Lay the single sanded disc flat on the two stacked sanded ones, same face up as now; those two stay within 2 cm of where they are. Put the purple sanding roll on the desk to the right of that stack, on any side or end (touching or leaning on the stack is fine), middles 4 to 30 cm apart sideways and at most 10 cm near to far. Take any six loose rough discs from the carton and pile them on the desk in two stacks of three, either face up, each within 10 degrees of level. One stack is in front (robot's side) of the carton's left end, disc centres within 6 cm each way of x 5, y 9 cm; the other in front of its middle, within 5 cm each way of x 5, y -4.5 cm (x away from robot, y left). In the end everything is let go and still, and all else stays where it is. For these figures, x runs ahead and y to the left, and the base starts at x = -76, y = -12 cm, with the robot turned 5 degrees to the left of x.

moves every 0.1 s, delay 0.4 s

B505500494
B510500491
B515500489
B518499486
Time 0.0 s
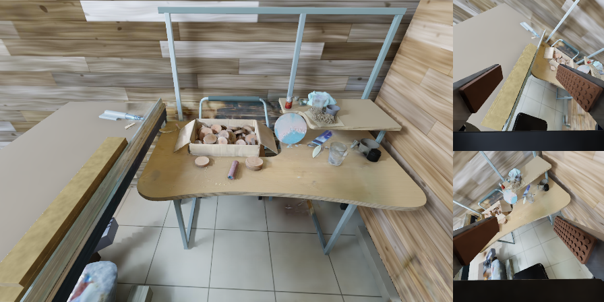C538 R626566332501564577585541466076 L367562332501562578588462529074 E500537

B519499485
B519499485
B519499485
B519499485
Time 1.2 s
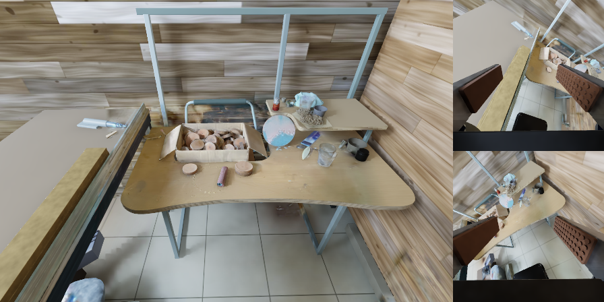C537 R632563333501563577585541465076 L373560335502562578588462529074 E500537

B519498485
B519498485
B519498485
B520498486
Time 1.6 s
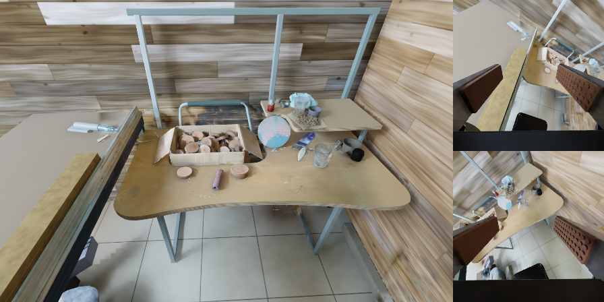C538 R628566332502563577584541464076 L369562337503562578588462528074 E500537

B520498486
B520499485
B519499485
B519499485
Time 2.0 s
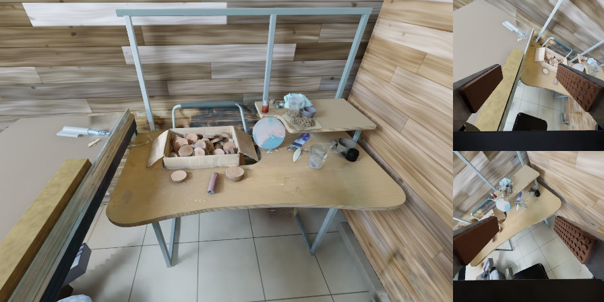C537 R628566329501563577585541465076 L369562331502562578588462529074 E500537

B519498485
B519498485
B519498485
B519498485
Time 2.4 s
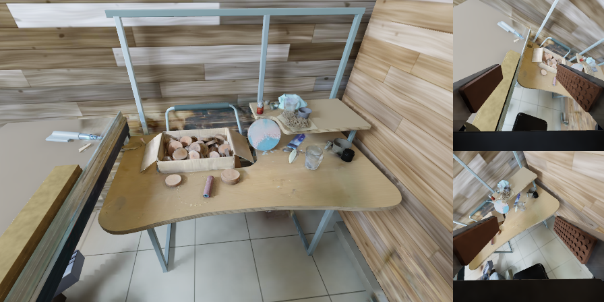C537 R627564330501563577584541465076 L369561332502562578588462528074 E500537

B519499485
B519499485
B519499486
B519499486
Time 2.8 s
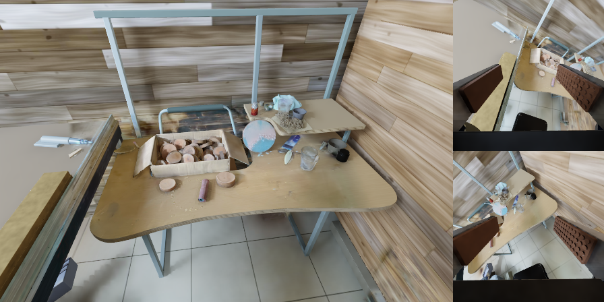C537 R627565331501563577585541465076 L368562333502562578588462528074 E500537

B520498485
B520498485
B520498485
B519498485
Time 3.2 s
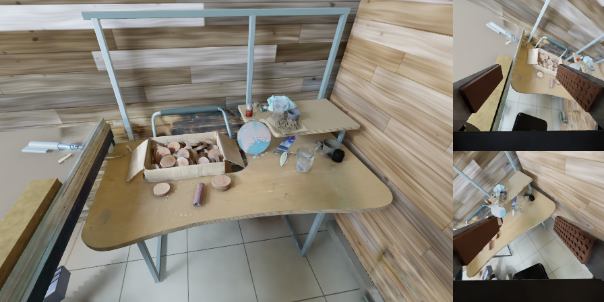C538 R629566328501563577585541466076 L370562328501562578588462529074 E500537

B519499485
B519499485
B519499485
B519499485
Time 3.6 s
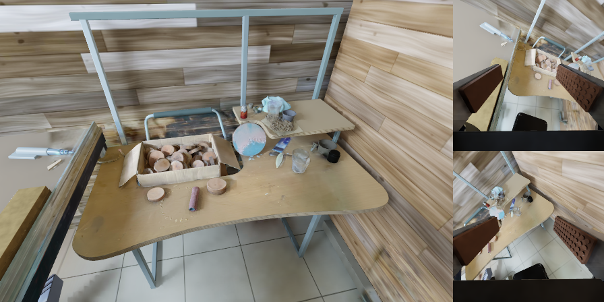C538 R628568331501563577585541465076 L369565333502562578588462529074 E500537

B520499485
B519498485
B520498485
B519498485
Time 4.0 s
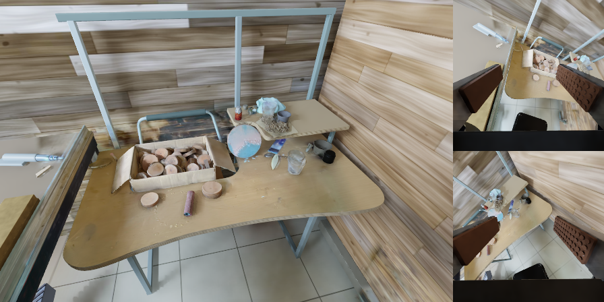C538 R629563326501563577585541465076 L371560328502562578588462529074 E500537

B519499485
B519499486
B519499486
B520499485
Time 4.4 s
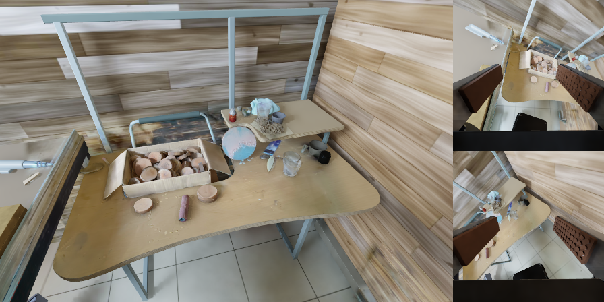C537 R632564330500563577585541466076 L373560329501562578587462530074 E500537

B520499485
B520499485
B519499485
B519498485
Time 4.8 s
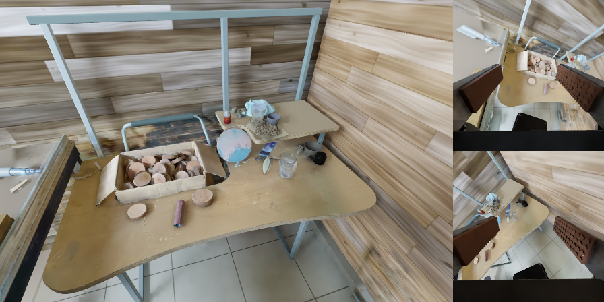C537 R626563328501563577585541465076 L368560330502562578588462529074 E500537

B519498485
B519498485
B520499485
B520499486
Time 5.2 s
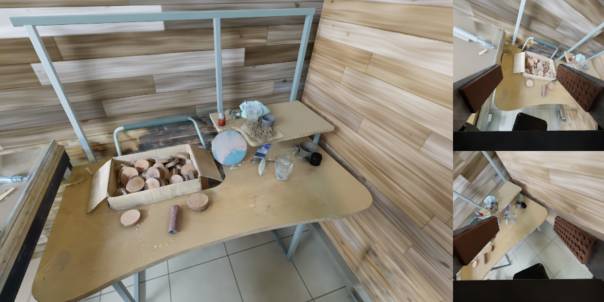C538 R624566330501563577585541466076 L366563330501562578588462529074 E500537

B520499485
B519499485
B519499485
B519499485
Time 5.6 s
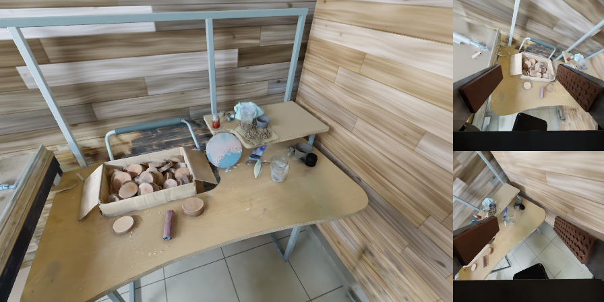C538 R628566331501563577585541465076 L369562332502562578588462529074 E500537

B519499485
B520499485
B520499485
B520499485
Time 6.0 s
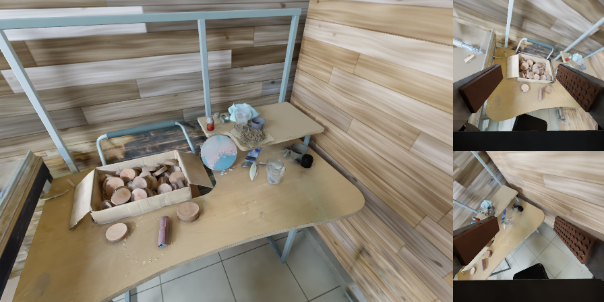C537 R629566330501563577585541466076 L370562331501562578588462529074 E500537

B520499485
B519499485
B519499486
B519499486
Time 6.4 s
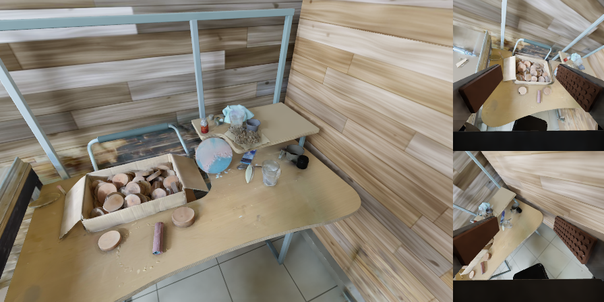C538 R627566330502563577584541465076 L368563332502562578588462528074 E500537

B519499485
B519498485
B520498485
B520499485
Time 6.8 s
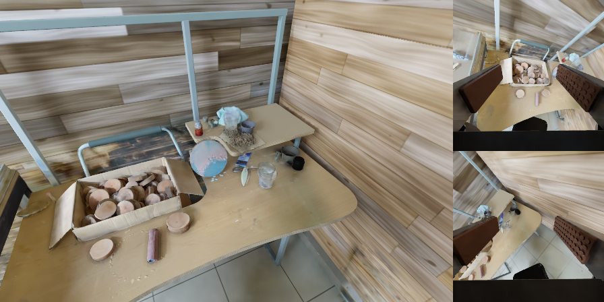C538 R626566330501563577585541466076 L367562331501562578588462529074 E500537

B520499485
B520499485
B519499485
B519499485
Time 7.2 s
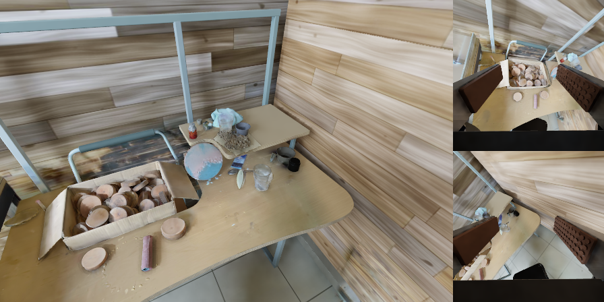C537 R627565331500563577585541466076 L369562330501562578587462530074 E500537

B519499485
B514499489
B510499494
B505500497
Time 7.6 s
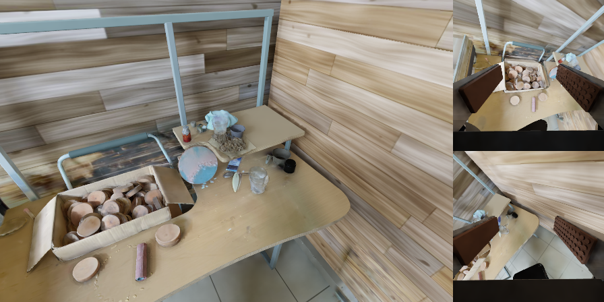C538 R624565330501563577585541466076 L366562330501562578588462529074 E500537

hold
hold
hold
E710563
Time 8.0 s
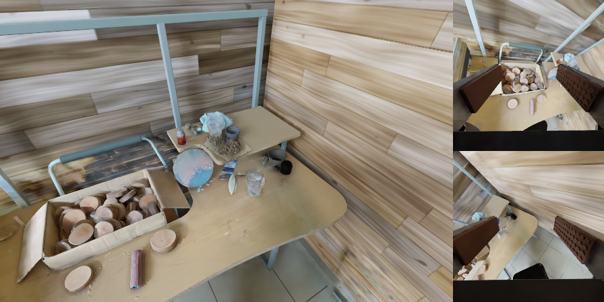C537 R624564330501564577585541466076 L366561330501562578588462529074 E500537

E710563
E664523
E594502
E525500
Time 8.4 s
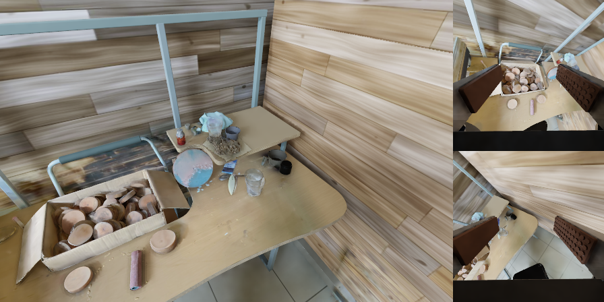C537 R624564330501563577585541466076 L366561330501562578588462529074 E505539

hold
hold
L499502502497496499500
L498505503493492498500
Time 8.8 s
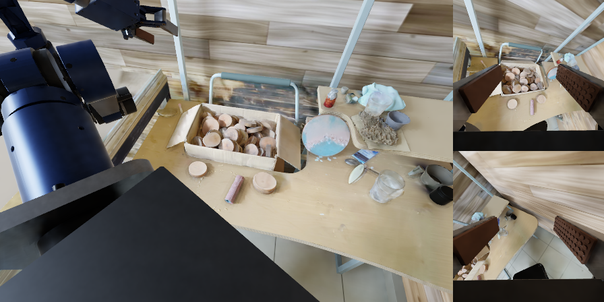C550 R655564219553563557540541418076 L464560393554562557584462462074 E542550

L497512507485484496500
L497517510479477494500
L499524510476473494500
L502528510474471494500
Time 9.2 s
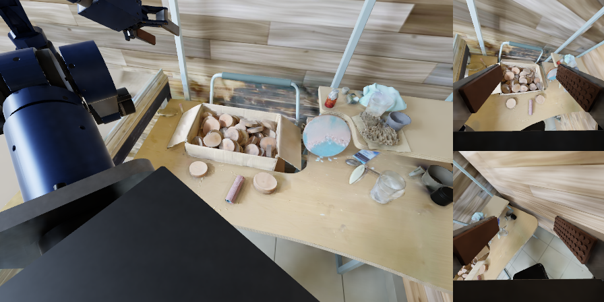C550 R655564218553564556539541417076 L465561394552564557585458469074 E542550

L505533508474469496500
L509536506475468496500
L512541504476468498500
L512544503477467499500
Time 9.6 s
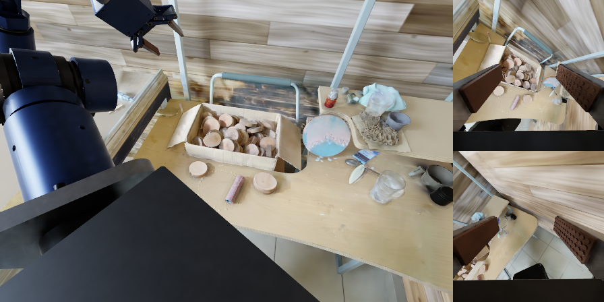C550 R655564218553564556539541417076 L466569398539578550580445523074 E542550

L513549500478466500500
L513553499479465500500
L511555496480465502500
L509559493481464504500
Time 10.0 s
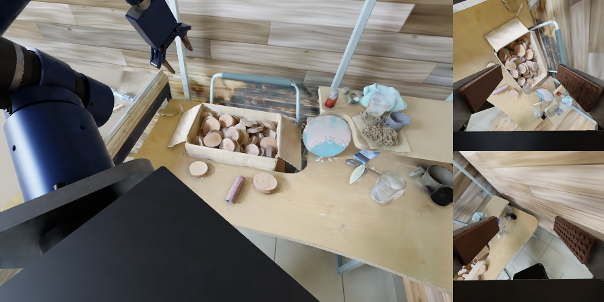C550 R655564218553564556539541417076 L471586401523591534549459577074 E542550

L508562489482464505500
L505563487483464506500
L502563485485464508500
L499563483486465509500
